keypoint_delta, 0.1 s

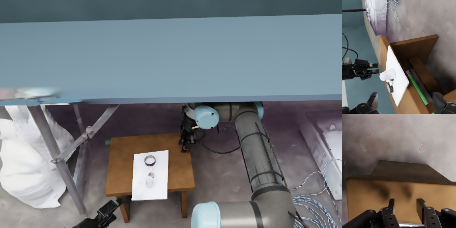R 17 909 740, -27 96 -11, 19 -6 -98, 40. L -212 896 466, 53 37 76, -40 90 -15, 88. Camera 1233, -2 70 72, 100 3 0

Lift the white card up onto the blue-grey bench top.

R534500503482494497480496506 L511514502512488506497482501
